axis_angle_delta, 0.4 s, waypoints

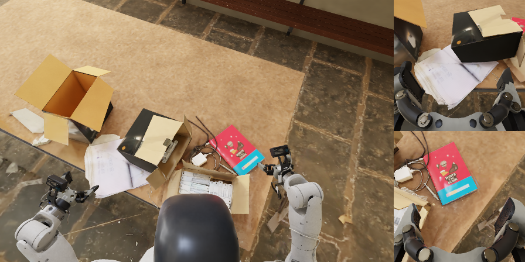R 458 -350 254, 78 20 -60, 24 -97 -1, 121. L 359 436 284, 89 -39 -24, -40 -92 1, 121. Camera 70 -4 1225, 48 -1 -88, 0 -100 2

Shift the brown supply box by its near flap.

left position: 1.1 -1.5 0.3; rotation: -0.38 -0.36 -0.85 2.8
